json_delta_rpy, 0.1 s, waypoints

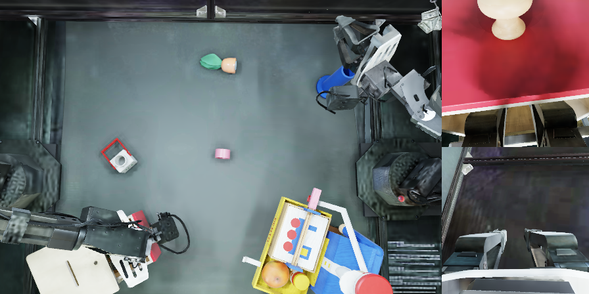R 281 -241 262, 80 53 -26, 21 15 97, 22. L -162 222 57, -23 39 -89, -91 -41 5, 15. Camera -7 3 835, 11 -4 -99, -1 -100 4

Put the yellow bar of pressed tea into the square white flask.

{"right": {"position": {"x": 0.0, "y": -0.1, "z": -0.2}, "rotation": {"roll": -0.1, "pitch": -0.1, "yaw": 0.3}, "grip": 0.34}, "left": {"position": {"x": 9.4, "y": -28.9, "z": 37.2}, "rotation": {"roll": -1.3, "pitch": -0.3, "yaw": 0.9}, "grip": 0.15}}
